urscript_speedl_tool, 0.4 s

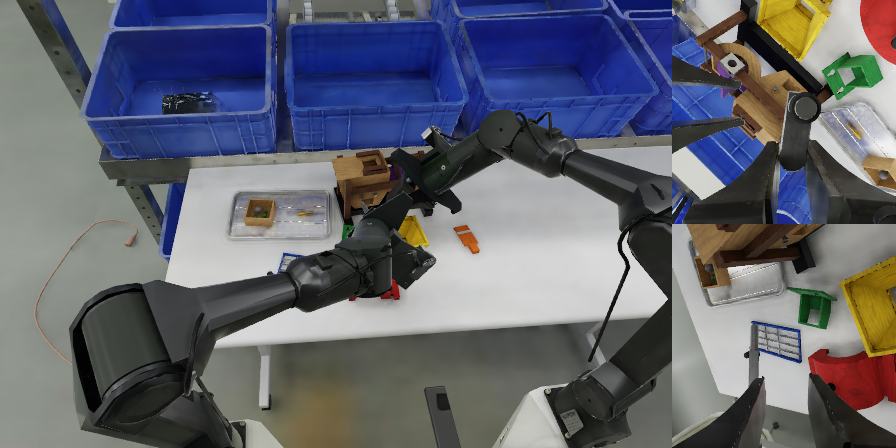R 114 551 499, -62 78 10, 75 63 -19, 24. L 64 534 424, 12 63 76, -65 64 -42, 15. Camera 733, 0 78 63, 100 0 0

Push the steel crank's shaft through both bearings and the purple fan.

speedl(in_tool([-0.013, 0.015, 0.040, 0.02, -0.02, 0.10]), a=5) # right
rq_move(189) # right
speedl(in_tool([-0.002, 0.002, 0.000, 0.00, -0.02, 0.01]), a=5) # left
rq_move(255) # left
